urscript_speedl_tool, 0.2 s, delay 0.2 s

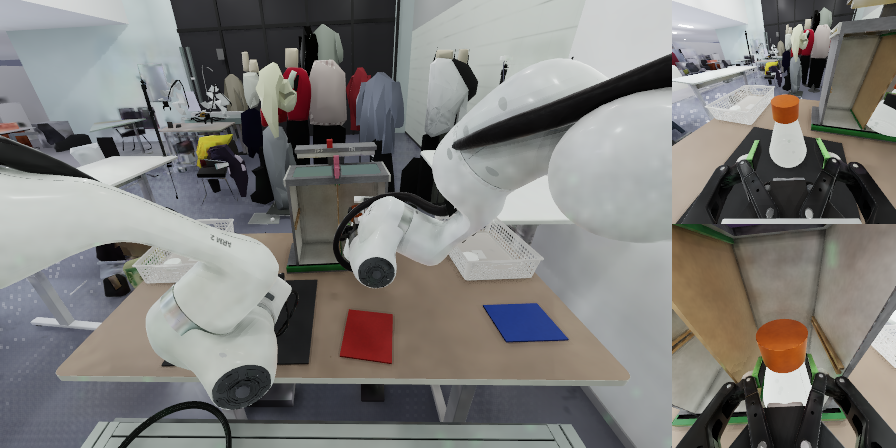R 57 412 754, -1 22 98, 100 0 2, 61. L -216 412 526, -27 23 94, 96 0 27, 81. Camera 547, -2 47 88, 100 4 0

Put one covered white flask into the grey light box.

speedl(in_tool([-0.004, -0.003, -0.009, 0.01, 0.00, 0.00]), a=5) # right
rq_move(18) # right
speedl(in_tool([-0.001, 0.000, 0.144, 0.00, 0.00, 0.00]), a=5) # left
rq_move(0) # left
